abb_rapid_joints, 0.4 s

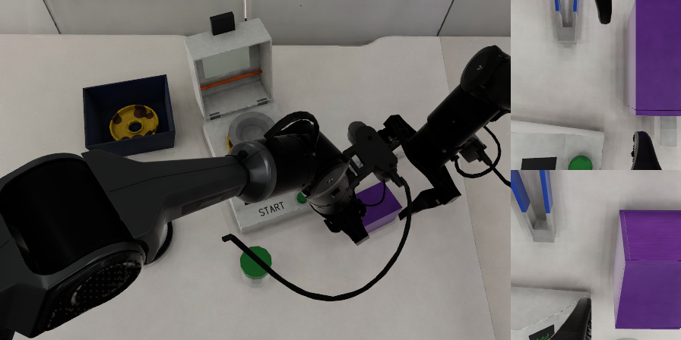R joints 0 116 -72 28 61 48, 329 -189 78, -19 41 -89, -89 -46 -2, 82. L joints -54 125 -89 -1 36 9, 292 -111 84, 18 -31 -93, -87 -49 -1, 35. Camera 3 7 713, 49 1 -87, 1 -100 0
T_ROB_R: MoveAbsJ [0.2,115.8,-71.7,28.3,61.1,48.1], vmax, fine, tool0;
T_ROB_R: g_MoveTo 81.8;
T_ROB_L: MoveAbsJ [-54.1,124.9,-88.8,-1.3,35.8,8.5], vmax, fine, tool0;
T_ROB_L: g_MoveTo 34.5;

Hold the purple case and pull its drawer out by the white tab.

T_ROB_R: MoveAbsJ [0.3,116.0,-72.2,28.4,63.0,48.3], vmax, fine, tool0;
T_ROB_R: g_MoveTo 80.8;
T_ROB_L: MoveAbsJ [-54.4,127.1,-89.1,-2.5,34.7,9.9], vmax, fine, tool0;
T_ROB_L: g_MoveTo 33.1;
